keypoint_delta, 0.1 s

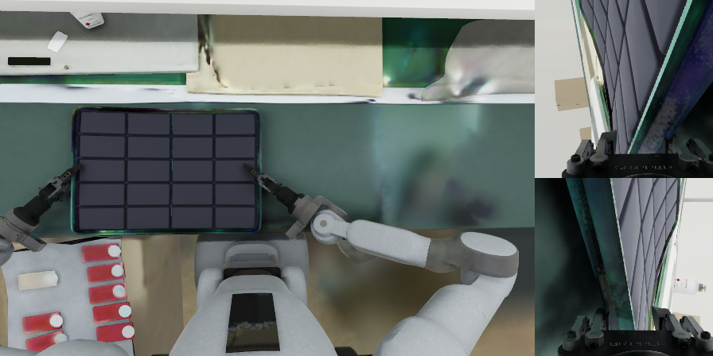R -10 908 52, -77 29 57, -26 -96 12, 44. L -500 904 50, 62 27 73, -24 96 -15, 44. Camera 950, 5 100 3, 100 -5 0

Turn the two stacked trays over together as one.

R503496506504513492502516503 L498497506499521486500515502
